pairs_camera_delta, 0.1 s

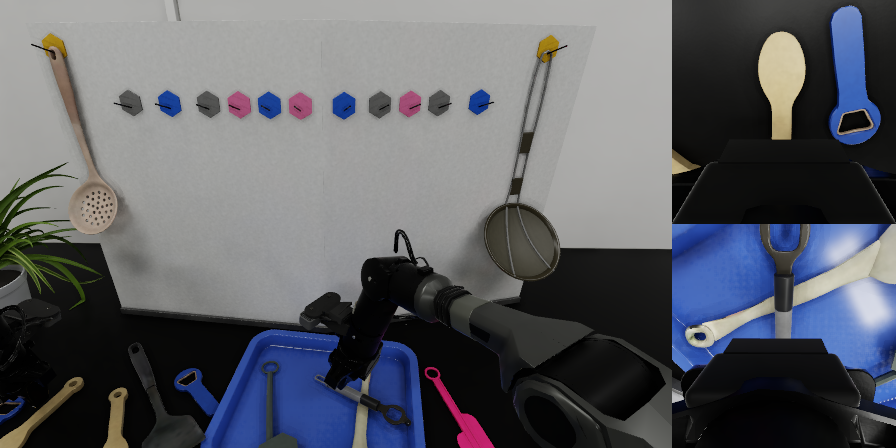R 17 255 592, -21 82 54, -54 36 -76, 39. L -499 275 555, 1 86 51, -97 -12 21, 43. Camera 549, 0 -90 -43

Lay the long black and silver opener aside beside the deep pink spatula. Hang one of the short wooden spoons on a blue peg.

R: position x=+0 y=+6 z=+3 grip=+1 | L: position x=+0 y=+6 z=+3 rotation rx=-0.1 ry=-0.1 rz=+0.0 grip=+1
